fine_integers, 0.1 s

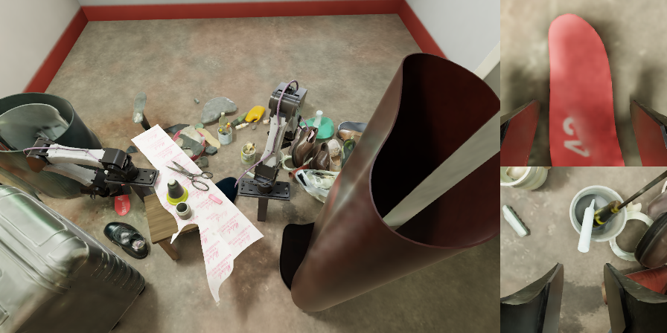R 299 -324 209, 48 30 -83, 51 -86 -2, 38. L 65 477 18, 62 16 -77, 26 -97 1, 87. Camera -515 -279 1264, 54 6 -84, 11 -99 0
29896,-32356,20909,-27455,-7530,-8403,3752,6509,47717,1829,-28551,-3756,-10324,8700

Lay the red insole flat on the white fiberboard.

29897,-32349,20913,-27439,-7546,-8420,3714,6414,48012,1581,-28518,-3741,-10197,8700
